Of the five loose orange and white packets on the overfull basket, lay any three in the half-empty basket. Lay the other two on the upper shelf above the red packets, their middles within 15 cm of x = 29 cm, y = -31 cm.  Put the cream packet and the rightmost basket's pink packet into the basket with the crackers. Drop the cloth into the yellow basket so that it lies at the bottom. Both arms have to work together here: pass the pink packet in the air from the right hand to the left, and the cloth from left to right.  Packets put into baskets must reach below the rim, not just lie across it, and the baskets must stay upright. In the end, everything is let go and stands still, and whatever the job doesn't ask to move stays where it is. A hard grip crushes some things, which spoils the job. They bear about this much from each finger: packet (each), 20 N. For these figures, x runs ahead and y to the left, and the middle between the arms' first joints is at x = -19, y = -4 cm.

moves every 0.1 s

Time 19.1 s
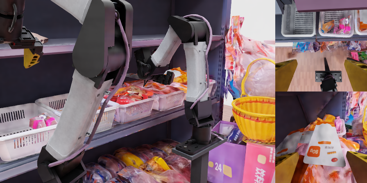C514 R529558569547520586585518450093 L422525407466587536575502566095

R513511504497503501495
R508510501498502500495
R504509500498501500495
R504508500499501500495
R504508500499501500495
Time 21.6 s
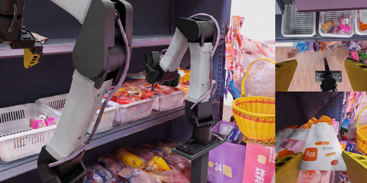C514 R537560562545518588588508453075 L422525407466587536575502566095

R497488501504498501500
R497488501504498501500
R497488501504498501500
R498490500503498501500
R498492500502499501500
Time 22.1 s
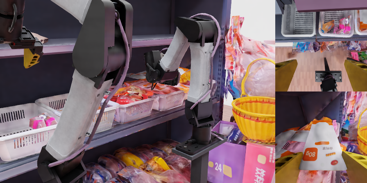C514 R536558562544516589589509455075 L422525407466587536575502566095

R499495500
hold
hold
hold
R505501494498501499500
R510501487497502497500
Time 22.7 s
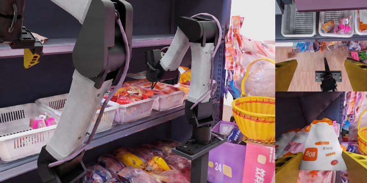C514 R537557562543515589589510455075 L422525407466587536575502566095

R522502472495504494500
R532504460492506492500
R543503446490509489500
R550501437488511487500
R549498439488510487500
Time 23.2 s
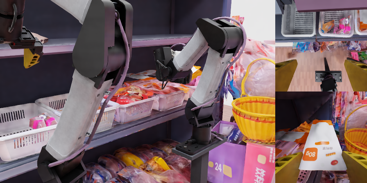C514 R549553544548515586587504451075 L422525407466587536575502566095

R545497444487509487500
R532486459487505489500
R521478471486503490500
R510456483486499492500
R503434490489497494500
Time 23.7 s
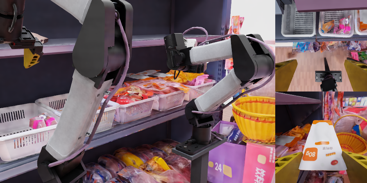C514 R558537531551516584586499448075 L422525407466587536575502566095

R500424493491496496500
R498424494491495497500
R493438497492495497500
R487451500492495497500
R470475506493492498500
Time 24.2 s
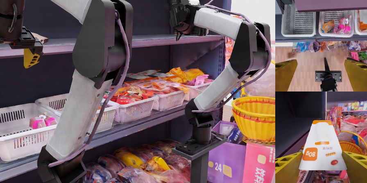C514 R556503530545516588589501454075 L422525407466587536575502566095

R455487511494490499500
R436500516494487500500
R425505519495486501500
R419506520496486501500
R418506520497485501500
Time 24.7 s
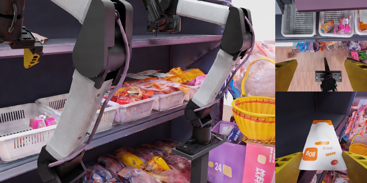C514 R525504538523524594597496478075 L422525407466587536575502566095

R424502517498486502500
R428499516499487504500
R441501515499490505500
R452506513498492504500
R471512510497496503500
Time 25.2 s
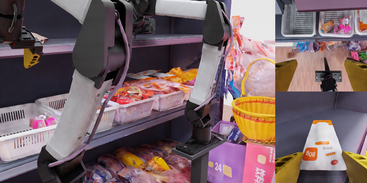C514 R501507543508528596600495494075 L422525407466587536575502566095

R482514508497499503500
R490509506498500503519
R494504504499501502519
R495502503500501501512
R495501503
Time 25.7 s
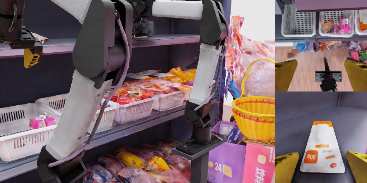C514 R499509544506530595600497495093 L422525407466587536575502566095

R496501504
R496501503
R496501503
R496501503
R497502503
R499502502
hold
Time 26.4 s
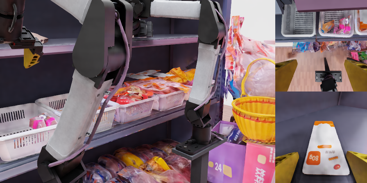C514 R497509545506530595600497495093 L422525407466587536575502566095

hold
hold
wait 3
R503499492499501499500 L502494504504502501500
R505498485498502498500 L505489508507505503500
R508495473498500497500 L509476514514508507500
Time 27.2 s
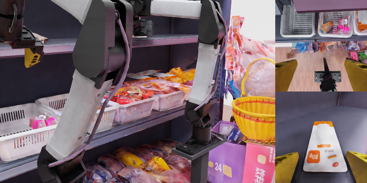C514 R497508543507530595600497494093 L423524408467586538576500565095

R510493464497498497500 L512463519520510512500
R528496458495493497500 L512450528524513515500
R547495455494490498500 L511442536526516517500
R565497451493487499500 L506447548521519514500
R567504449492483498500 L503455558517521510500
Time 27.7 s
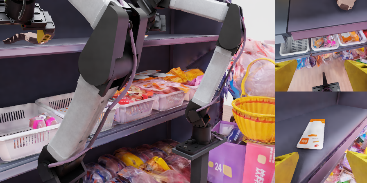C514 R511503526497533594600501503093 L428508418463568564586500551095

R552515459493481498500 L499464565512522506500
R535524469495479497500 L495470566509521503500
R517540487497479496500 L496472562508519503500
R505548499501478496500 L498472556508518503500
R498555509503478497500 L499476543507513503500
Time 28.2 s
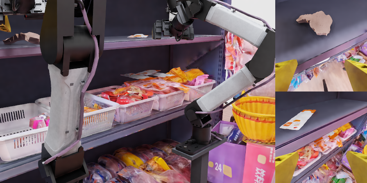C514 R532514518484536592599502516093 L425502443482565574596497527095

R493552511505477499500 L502476530507510504500
R491546512508477501500 L503481517506507504500
R489543513510476501500 L503486510505505503500
R489538517513476501500 L502490506504503502500
R489533521515476501500 L502491505504503502500
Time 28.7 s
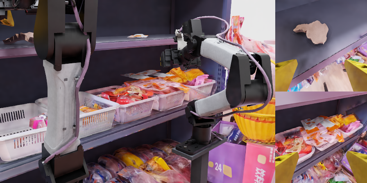C514 R539540525477535591597501524093 L425499447484563576598497522095

R482520529517474501500 L502491505504503502500
R476508535519473501500 L502491505504503502500
R468497541519471501500 L501492505503502502500
R466493543519471501500 L501494504503501502500
R466492543519472502500 L500497503
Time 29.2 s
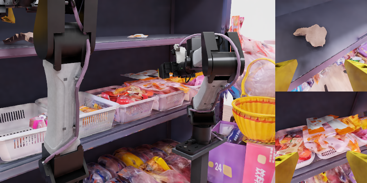C514 R534552542456529585589503546093 L426497449485560578598499520095

R469492542518473502500
R471495539515477501500
R473491538514482500500 L501502499
R472491535511487499500 L501503499
R471499530506491497500 L501503499
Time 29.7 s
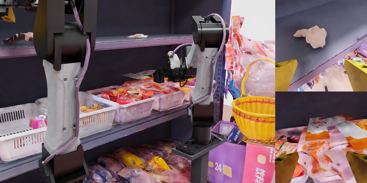C514 R526559560441527576579503561093 L426497449485560579598499519095

R472500520504492497500 L501501498
R477501515503494497500 L501499498
R487499507503496498500 L500499498
R492497503503497499500
R495496499503497499500
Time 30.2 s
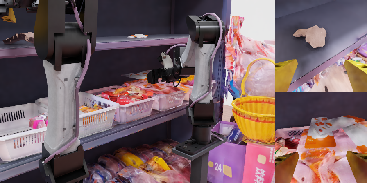C514 R520561565438529573577502564093 L426496449485559579598499519095

R495495499504497500500
R495495499503497500500
R495496498503497500500
R496497498503497499500
R496498498502497500500
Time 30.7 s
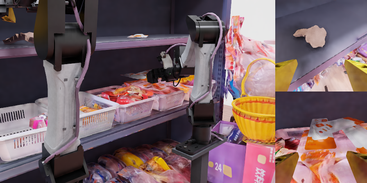C514 R520560565438528574577500564093 L426496449485559579598499519095

R497499498
R498500498
R498501498
R499502499
R500502499
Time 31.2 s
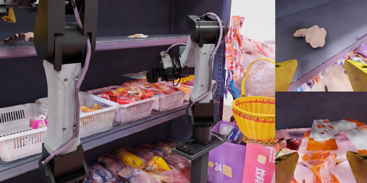C514 R519560565436526572575500566093 L426496449485559579598499519095

R500502499
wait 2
R498503504500501499500
R495505509
R490508515500501498500
R488506521500502498500
R487502524501502498500
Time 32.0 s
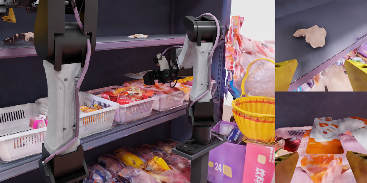C514 R514563568435528570573500568093 L426496449485559579598499519095

R487503524500503498500
R490505520499503498500
R492507515498503498500
R498506509498503499495
R501506506498503499495
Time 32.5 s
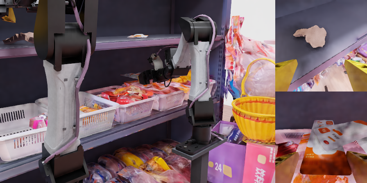C514 R509563573435528570573498568091 L426497449485560579598499519095

R503506504497503499495
R503506503497502499495
R503506503497502499495
R502506502497502499495
R502506502497502499495
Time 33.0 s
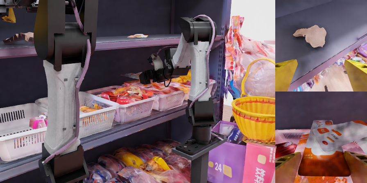C514 R510563574436529571574498568082 L426497449485560579598499519095

R502505501497502500495
R501505500498501500495
R501505499498500500495
R500505498498500500495
R500505498498500500495
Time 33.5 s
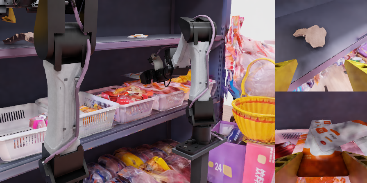C514 R510564575437529572575497567075 L426497449485560579598499519095

R500504498498500500495
R500504498498500500495
R502499495500499502508
R503493492501499503500
R510494482501498503500
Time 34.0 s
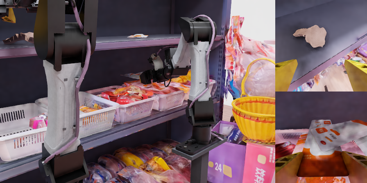C514 R510564574437529572574498567075 L426497449485560579598499519095

R515495472501497503500
R524496462500497503500
R529498459499497502500
R528498459496498504500
R524499460494499507500
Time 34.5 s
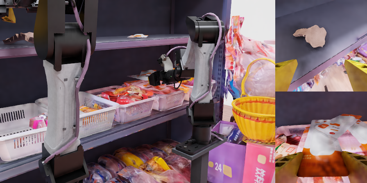C514 R521563562436529571575502567075 L426497449485560579598499519095

R512496467489499512500
R502495472485499517500
R496496477484499518500
R495498478485500517500
R492501469488500511500
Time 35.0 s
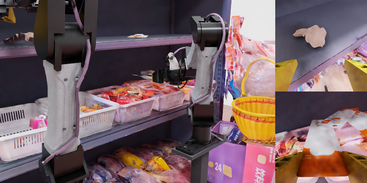C514 R523561555433528569574522563075 L426497449485560579598499519095

R489504459491501507500
R485505449494500504500
R482501446
R485497456501499501500
R489490470505499501500
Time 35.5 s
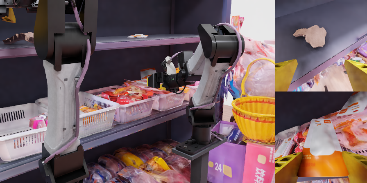C514 R516564535430531564571531563075 L426497449485560579598499519095

R496487488507501501500
R500489497506501500500
R502489501506502500500
R502487502507501500500
R501485503508501501500
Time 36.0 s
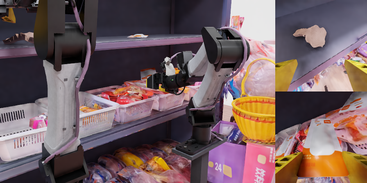C514 R516565532430533564572532562075 L426497449485560579598499519095

R500484503509500501500
R500485503508500501500
R500487502507500501500
R500492502505500500500
R500496501
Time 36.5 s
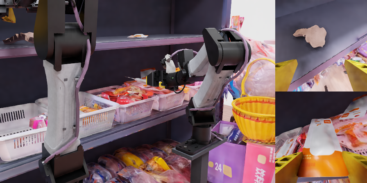C514 R516561533430527566572529564075 L426497449485560579598499519095

hold
hold
hold
hold
hold
hold
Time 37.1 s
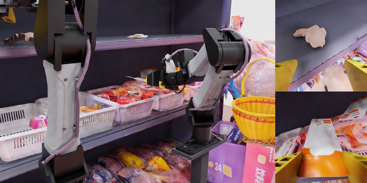C514 R516561533430527567572528564075 L426497449485560579598499519095

R500503500500504498500 L496499504502504501500
R500504500501507496500 L491497508505507502500
R493502496504510493500 L477500513508510503500
R488499493506512491500 L466501517512513504500
R482498488508512490500 L450508520513514504500
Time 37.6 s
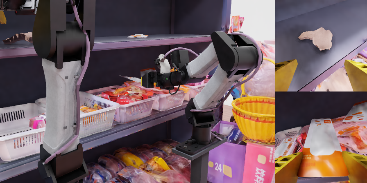C514 R509560529434526570575519564075 L416498450487556582599499516095

R482498487508514489500 L440513523514515504500
R479498487508515490500 L440514523513513504500
R477495487508516491500 L444514521512511504500
R465493486507514494500 L464515523510508504500
R452485486508513498500 L478517526508506503500
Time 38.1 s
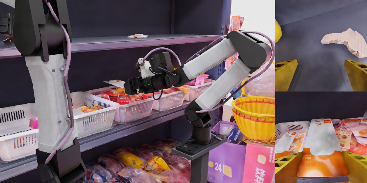C514 R492563517438530573576500565075 L392508456492548587599498511095

R434481486506510503500 L500513526505506502500
R421479485504508507500 L513509527504506501500
R423485486500506507500 L523505526503506500500
R427494486497504505500 L527503523502505499500
R441510487492503501500 L529497520502505500500
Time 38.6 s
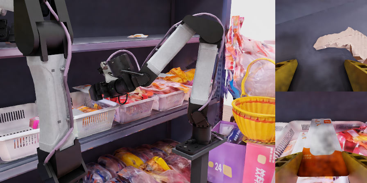C514 R460564506438533572575496566075 L397513466499546589600498503095

R450525486489501496500 L531495518502505500500
R466533491488501493500 L529495520502505501500
R478536495488501491500 L526497522502506501500
R488531499489501492500 L523497526501506500500
R491525501490501493500 L520498528501507500500
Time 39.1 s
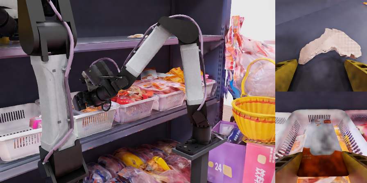C514 R448575503441546567574497568075 L408512475507546589600498494095

R495514502493502496519 L515498531501507500500
R496506503495502498519 L511500533501507500500
R498502504497502499512 L509500529501506500500
R499502503497502499500 L509499525501505500500
R499503503498502499500 L507498510501504500500
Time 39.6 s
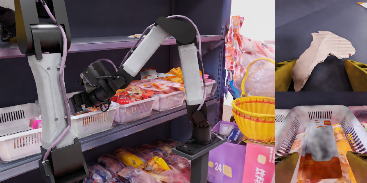C514 R447577503442548565574498567093 L412512485514546588599498485095

R499503502498501499500 L505496497501503499500
R499502502 L501494482
R499502503 L501492472
R499502502 L500489470
R499503502 L503487472502502500500
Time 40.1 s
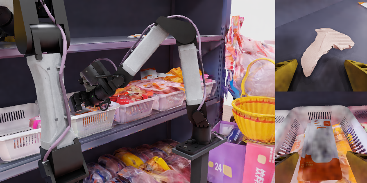C514 R446576504442549565574499567093 L409511480513547588599498487095

R500505500 L508490482502503500500
R501504500 L510493490502503500500
L510496494501503499500
L509498495501503499500
L509498496501503499500
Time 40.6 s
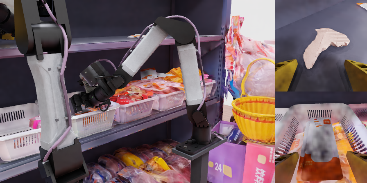C514 R447577504443550565574499567093 L409510478513546588599498487095

L509498496501503499500
L508498496501503499500
L505498497
L503499499
hold
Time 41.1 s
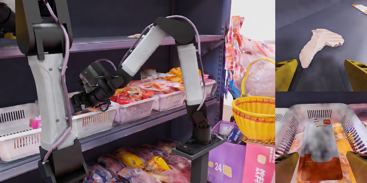C514 R447577504443550565574499567093 L412509477516545588599498484095

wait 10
R503491498503501502500 L496502506
R506483497505502504500 L493504512
R514468492509504507500 L491507521
R521455489513505510500 L489510530500501500500
R533450496515509512500 L494508533500502500500
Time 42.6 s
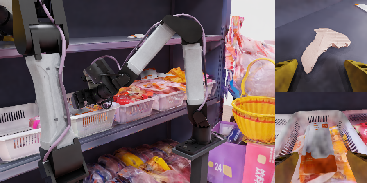C514 R451570501441543569576499565093 L409512481517546587598496483095

R544453508515514512500 L502504534501503501500
R555464526514518509500 L506500533501503502500
R560471535513520507500 L507498532501503501500
R555482554509518504500 L503500529500503501500
R547490567506516501500 L502503525499503500500
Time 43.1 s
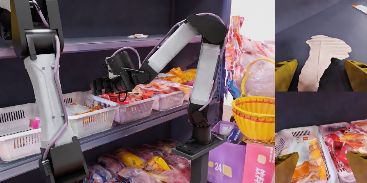C514 R471559514454526585588499548093 L411511492522544587597498476095

R545496576504513499500 L501505510498503500500
R543500575503509497500 L502505498498504500500
R548501570503507497500 L502503483497505499500
R552501567503507496500 L501499473498507499500
R556504557503507496500 L497496466499508499500
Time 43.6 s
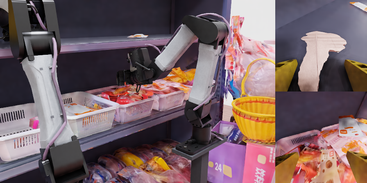C514 R496558548477524594597496524093 L411512488526547584596496472095

R557505550503507495500 L496495463500509500500
R547506540501508496500 L497494466500509500500
R536505535500510497500 L497497471500509499500
R515504529499508498500 L496501482500507498500
R499499527500506499500 L495506490499505498500
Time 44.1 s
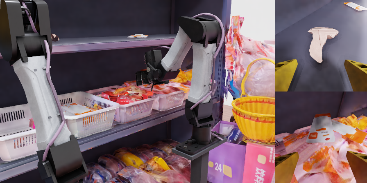C514 R515562564495526597599491507093 L406508476529546584594500467095

R494496518501503500500 L499507497498504497500
R497497509 L502505500499503497500
R500499502 L503504501499502497500
L502505501499502497500
L502504501499501497500
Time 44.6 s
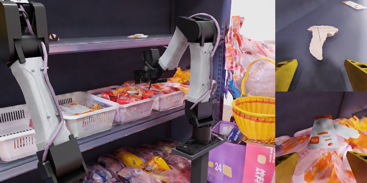C514 R514561567496525597599491506093 L405508475531546583594499465095

L502504501
L501503502
R499499502 L500504502
L500504502
L500503501
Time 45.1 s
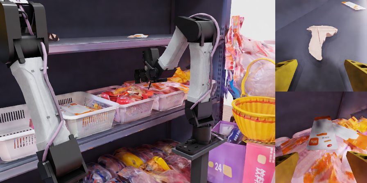C514 R514560568497525597599491505093 L406509476532546583594498465095

L500502501
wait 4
R498503505
R497504511
R498506519499500501500
R498505524
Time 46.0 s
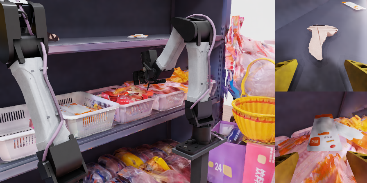C514 R513563571498527596599490505093 L406509476532546583594497465095

R500502527500499502500
R500501528499499501500
R499499527
R498500527
R499503522498498501500
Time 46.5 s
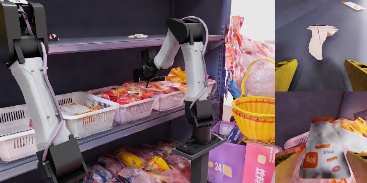C514 R513563583500526596600492502093 L406509476532546583594497465095

R500505518
R500505510498498500495
R499504504498498500495
R499505501499498499495
R500505500499498499495
